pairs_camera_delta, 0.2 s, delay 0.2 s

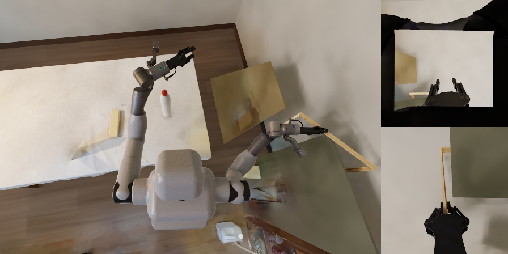R 684 23 1022, 100 4 -1, 0 28 96, 12. L 8 -339 916, 82 -52 22, 5 -31 -95, 44. Camera 1218, 6 -31 -95

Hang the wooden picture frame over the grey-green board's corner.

R: position x=+1 y=+8 z=+0 rotation rx=+0.0 ry=+0.2 rz=+0.0 grip=-12 | L: rotation rx=+0.0 ry=-0.1 rz=+0.0 grip=+1
